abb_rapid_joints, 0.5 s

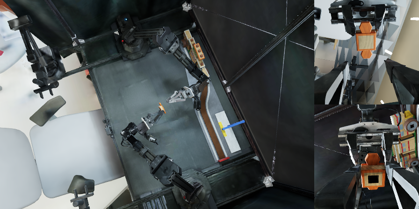R joints 29 31 4 -77 104 -123, -6 -27 188, 98 18 -3, -8 31 -95, 30. L joints 33 42 -13 -81 109 10, 52 10 193, -98 -18 3, 8 -31 95, 47. Camera -107 -197 1349, 8 18 -98, 93 -37 1
T_ROB_R: MoveAbsJ [28.7,31.4,3.7,-77.1,104.2,-123.4], vmax, fine, tool0;
T_ROB_R: g_MoveTo 30.2;
T_ROB_L: MoveAbsJ [32.9,41.7,-13.0,-80.9,109.2,10.5], vmax, fine, tool0;
T_ROB_L: g_MoveTo 46.6;

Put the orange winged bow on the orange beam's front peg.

T_ROB_R: MoveAbsJ [28.6,31.4,3.7,-77.2,104.2,-123.4], vmax, fine, tool0;
T_ROB_R: g_MoveTo 0.0;
T_ROB_L: MoveAbsJ [30.0,39.5,-9.6,-81.9,106.5,11.7], vmax, fine, tool0;
T_ROB_L: g_MoveTo 47.0;
